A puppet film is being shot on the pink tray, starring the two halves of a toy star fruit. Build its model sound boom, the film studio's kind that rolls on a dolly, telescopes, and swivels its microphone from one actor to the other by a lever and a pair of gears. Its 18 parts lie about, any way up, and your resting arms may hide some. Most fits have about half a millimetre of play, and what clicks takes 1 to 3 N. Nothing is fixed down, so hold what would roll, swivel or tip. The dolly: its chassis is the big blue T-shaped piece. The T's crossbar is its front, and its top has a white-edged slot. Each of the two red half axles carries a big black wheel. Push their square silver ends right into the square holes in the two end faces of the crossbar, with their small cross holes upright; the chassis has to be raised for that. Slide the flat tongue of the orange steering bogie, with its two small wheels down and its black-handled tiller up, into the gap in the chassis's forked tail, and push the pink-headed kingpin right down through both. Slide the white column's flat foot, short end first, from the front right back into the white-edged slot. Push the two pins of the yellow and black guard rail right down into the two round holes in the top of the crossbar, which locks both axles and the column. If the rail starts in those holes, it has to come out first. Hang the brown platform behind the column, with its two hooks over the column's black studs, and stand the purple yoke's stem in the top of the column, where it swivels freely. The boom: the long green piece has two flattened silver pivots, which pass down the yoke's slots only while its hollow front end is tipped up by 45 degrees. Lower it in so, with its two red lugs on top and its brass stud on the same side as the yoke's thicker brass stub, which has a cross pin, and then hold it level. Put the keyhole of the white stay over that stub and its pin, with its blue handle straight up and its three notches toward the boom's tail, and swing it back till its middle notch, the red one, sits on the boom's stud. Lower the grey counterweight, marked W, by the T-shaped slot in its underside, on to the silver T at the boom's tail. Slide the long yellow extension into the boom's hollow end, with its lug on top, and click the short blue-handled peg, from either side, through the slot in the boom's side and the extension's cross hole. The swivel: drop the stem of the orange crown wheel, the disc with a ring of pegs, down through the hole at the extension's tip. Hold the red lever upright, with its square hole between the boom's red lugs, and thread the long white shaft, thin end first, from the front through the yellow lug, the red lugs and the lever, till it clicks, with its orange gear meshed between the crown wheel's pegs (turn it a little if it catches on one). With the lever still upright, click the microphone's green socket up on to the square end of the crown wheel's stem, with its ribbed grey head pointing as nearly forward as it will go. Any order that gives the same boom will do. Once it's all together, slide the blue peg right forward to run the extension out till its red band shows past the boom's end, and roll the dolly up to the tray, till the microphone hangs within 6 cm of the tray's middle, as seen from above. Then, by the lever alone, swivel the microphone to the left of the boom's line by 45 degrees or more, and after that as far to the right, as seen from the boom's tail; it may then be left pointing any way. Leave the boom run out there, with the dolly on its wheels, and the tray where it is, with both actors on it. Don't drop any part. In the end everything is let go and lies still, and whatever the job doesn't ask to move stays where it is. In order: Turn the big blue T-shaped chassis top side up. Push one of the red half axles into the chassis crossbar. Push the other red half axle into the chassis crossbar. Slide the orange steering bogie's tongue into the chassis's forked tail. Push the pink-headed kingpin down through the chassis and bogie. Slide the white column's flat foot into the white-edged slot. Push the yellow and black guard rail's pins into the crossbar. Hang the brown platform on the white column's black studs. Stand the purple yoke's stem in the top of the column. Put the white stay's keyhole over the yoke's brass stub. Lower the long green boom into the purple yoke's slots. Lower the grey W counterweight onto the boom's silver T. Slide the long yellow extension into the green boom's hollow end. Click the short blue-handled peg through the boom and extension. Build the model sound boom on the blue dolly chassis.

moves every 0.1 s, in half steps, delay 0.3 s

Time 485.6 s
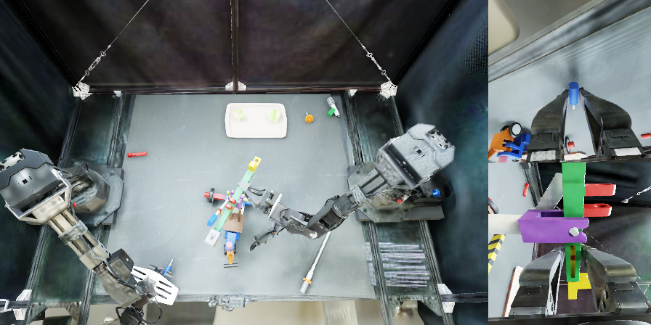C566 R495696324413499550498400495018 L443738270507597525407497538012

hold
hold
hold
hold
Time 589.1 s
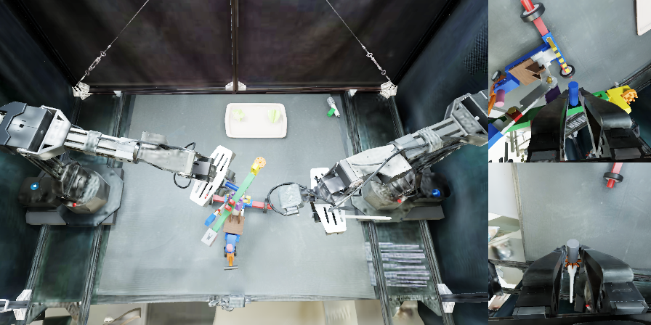C566 R543686300491599490491509599014 L491698322536592515546468583012

R500498520498518499490
R499496522496518498490
R499494523496520500490
R499492523496520500490
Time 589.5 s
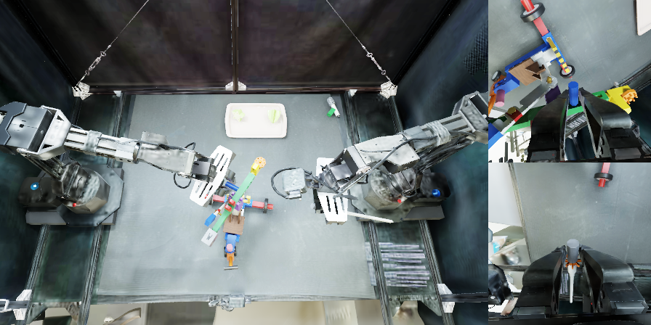C566 R544682304487598488502512599014 L491698322536592515546468583012

R498496519498518499490
R498498519498518499490
R496494520497518501490
R495492522496520500490
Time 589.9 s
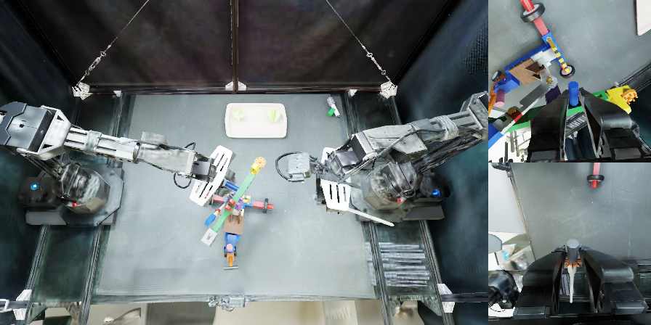C566 R544679308483598487511515598014 L491698322536592515546468583012

R495490522496520500490
R493494517497518501490
R492492518497518501490
R490490522496520500490
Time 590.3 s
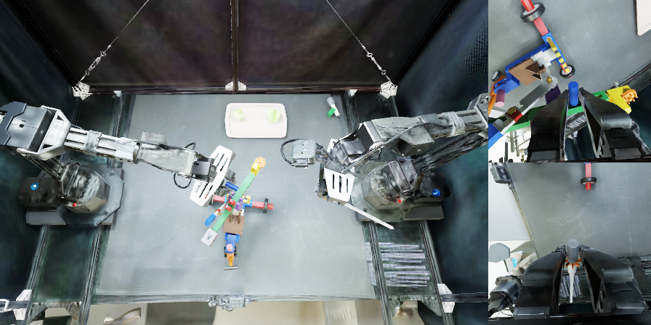C566 R544675312478597486522519596014 L491698322536592515546468583012

R489488526496522500490
R491488526496522500490
R492496518498516499490
R491498520496516498490
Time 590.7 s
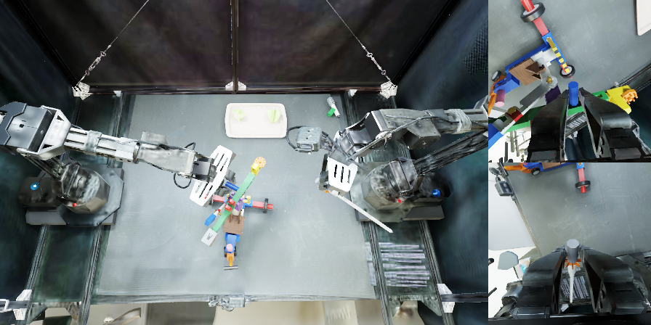C566 R544672315474596486532522592014 L491698322536592515546468583012

R490498524496520498490
R490496528496524498490
R489496530496524498490
R490500518496514498490
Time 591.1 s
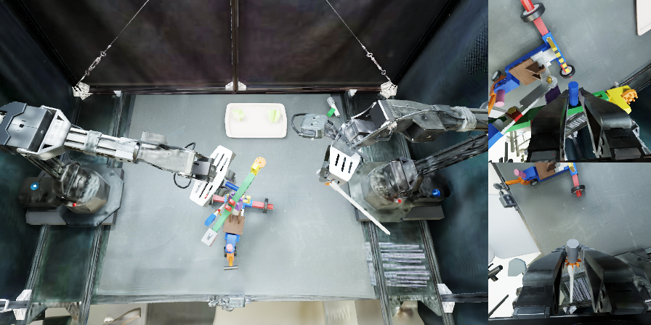C566 R545669319471595487539525589014 L491698322536592515546468583012

R490502522496516498490
R489504526497520497490
R488504532495524496490
R488504532495524496490
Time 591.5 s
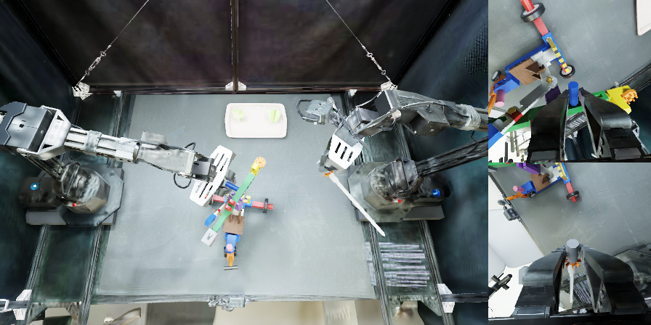C566 R545666324467594488550528582014 L491698322536592515546468583012

R488506534496524494490
R489508535496524494490
R489510535494526493490
R488510532494524493490
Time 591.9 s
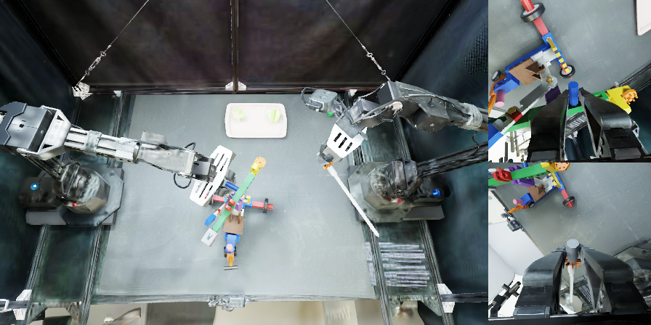C566 R545665329465593490560530574014 L491698322536592515546468583012

R488512532495524491490
R488516534493524491490
R489520536493524491490
R489520535493522491490
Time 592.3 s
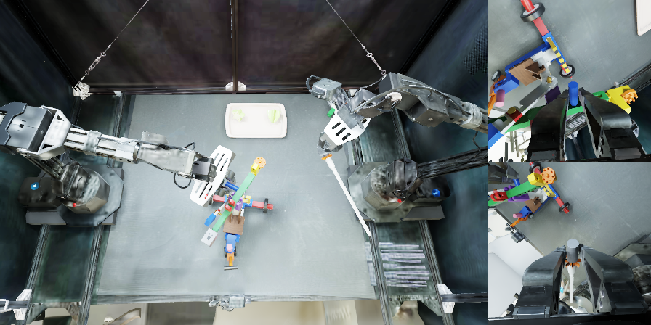C566 R545664334465593493570532565014 L491698322536592515546468583012

R489522535494522489490
R488524534492524488490
R489524536492524488490
R489526535492522488490
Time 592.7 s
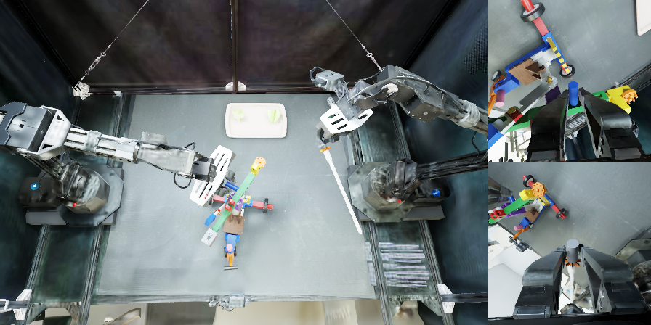C566 R545665340466594495579532552014 L491698322536592515546468583012

R489526535492522488490
R488528534492522488490
R489528536492524488490
R489526535492522488490
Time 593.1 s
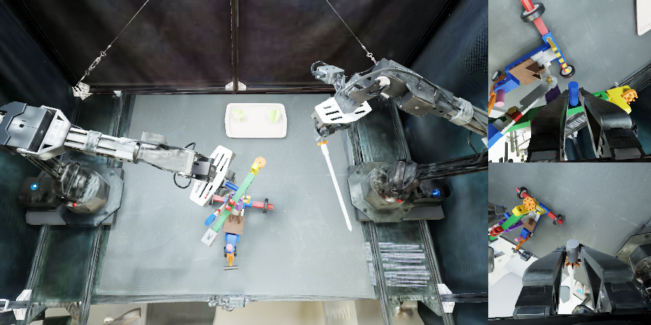C566 R545666345468595496586531541014 L491698322536592515546468583012

R491528535490522487490
R490526537490522489490
R490528537490522489490
R491530535490524487490
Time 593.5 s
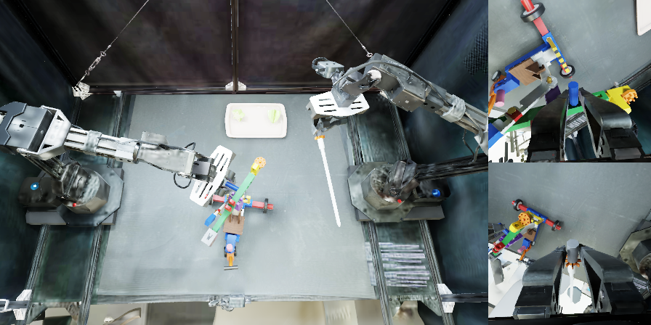C566 R545669351472596496592528527014 L491698322536592515546468583012

R491530535490522487490
R490530537490522487490
R492528538490522489490
R493528536490522489490
